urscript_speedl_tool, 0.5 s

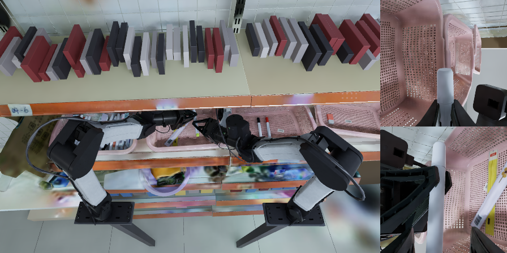R 24 724 475, -79 29 55, 40 91 10, 46. L 4 720 523, 86 37 35, 38 -92 3, 11. Camera 867, -1 84 55, 100 1 0

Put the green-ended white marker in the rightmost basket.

speedl(in_tool([0.001, 0.000, 0.000, -0.01, 0.01, 0.00]), a=5) # right
rq_move(254) # right
speedl(in_tool([0.000, 0.000, 0.000, 0.00, 0.00, 0.00]), a=5) # left
rq_move(255) # left
